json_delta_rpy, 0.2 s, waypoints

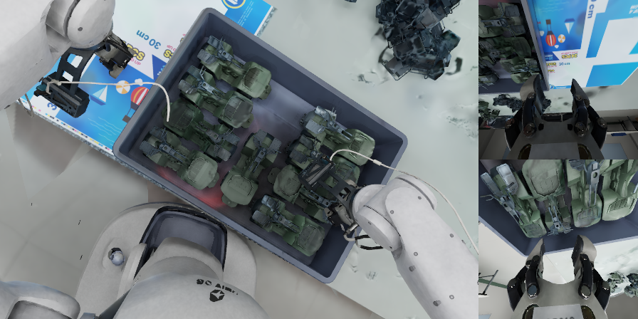R 344 -214 176, 2 -3 -100, 88 -46 3, 54. L 438 314 276, 4 1 -100, 23 97 2, 54. Camera 273 104 956, 11 -11 -99, 34 -93 14

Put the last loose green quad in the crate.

{"right": {"position": {"x": -6.3, "y": -29.5, "z": 38.1}, "rotation": {"roll": 4.1, "pitch": -2.5, "yaw": -8.7}, "grip": 0.45}, "left": {"position": {"x": 0.0, "y": -0.1, "z": 0.3}, "rotation": {"roll": 0.0, "pitch": 0.1, "yaw": 0.0}}}
